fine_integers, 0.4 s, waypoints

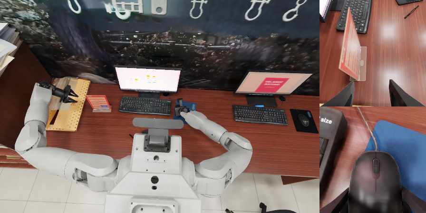R 618 -170 19, 55 13 -82, 22 -98 0, 62. L 545 597 255, 4 -74 -67, -100 -5 0, 45. Camera -116 -2 1331, 50 0 -86, 3 -100 2
61818,-16988,1899,-29178,-3222,-9066,6165,54464,59689,25483,17820,-16871,7834,4476

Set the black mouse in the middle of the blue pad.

61723,-17381,3520,-29157,-3304,-9050,4825,54591,59659,25720,17849,-16879,7846,4532
